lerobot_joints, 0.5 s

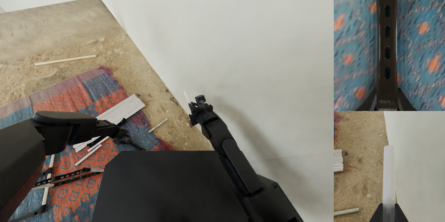R joints 8 13 22 -114 0 0 34, 492 -93 346, 87 32 -37, 40 -91 15, 11. L joints 40 -30 -112 40 -9 -27 31, 397 292 17, -21 -37 -91, -88 47 1, 19. Torso joints 317. Base. Camera 217 24 771, 49 0 -87, 0 -100 0
{"right_j1.pos": 7.9, "right_j2.pos": 13.0, "right_j3.pos": 22.0, "right_j4.pos": -113.9, "right_j5.pos": -0.3, "right_j6.pos": -0.4, "right_j7.pos": 33.7, "right_grip.pos": 11, "left_j1.pos": 40.3, "left_j2.pos": -30.3, "left_j3.pos": -112.0, "left_j4.pos": 40.0, "left_j5.pos": -8.9, "left_j6.pos": -27.0, "left_j7.pos": 31.2, "left_grip.pos": 19, "t1.pos": 317.2, "forward.pos": 0.0, "left.pos": 0.0, "turn_left.pos": 0.0}

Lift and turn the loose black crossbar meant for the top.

{"right_j1.pos": 7.9, "right_j2.pos": 13.0, "right_j3.pos": 22.0, "right_j4.pos": -113.9, "right_j5.pos": -0.3, "right_j6.pos": -0.4, "right_j7.pos": 33.7, "right_grip.pos": 0, "left_j1.pos": 42.3, "left_j2.pos": -33.3, "left_j3.pos": -112.0, "left_j4.pos": 47.2, "left_j5.pos": -8.3, "left_j6.pos": -30.5, "left_j7.pos": 26.9, "left_grip.pos": 0, "t1.pos": 317.2, "forward.pos": 0.0, "left.pos": 0.0, "turn_left.pos": 0.0}
